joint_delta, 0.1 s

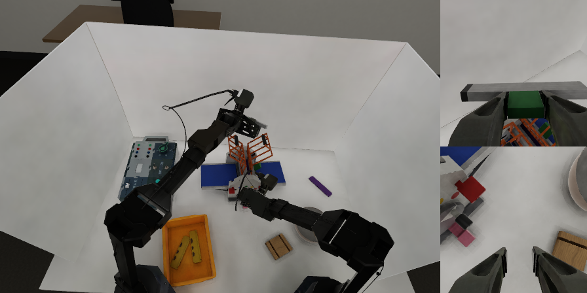R joints 46 13 25 -32 62 101, 304 -109 140, 26 -38 -89, -62 -77 15, 24. L joints -31 13 -14 -1 31 1, 520 -26 399, 73 -45 -51, -52 -85 0, 32. Camera -73 63 980, 62 1 -78, 5 -100 3

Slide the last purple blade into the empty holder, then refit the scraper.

R363500503553500540522 L500500500500500500468
